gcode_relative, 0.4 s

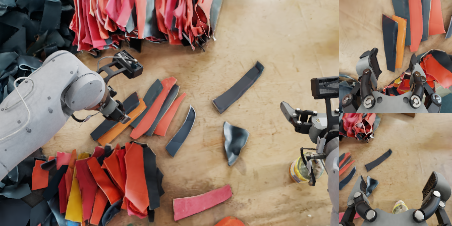R 462 -237 205, 81 14 -57, 16 -99 -2, 121. L 463 189 63, 5 -22 -97, -67 -73 13, 61. Camera 191 50 1025, 27 1 -96, 4 -100 0

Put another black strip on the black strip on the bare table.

T2 G91 G1 X-2.5 Y10.1 Z-1.2 A0.4 B0.5 C0.3 S61.9
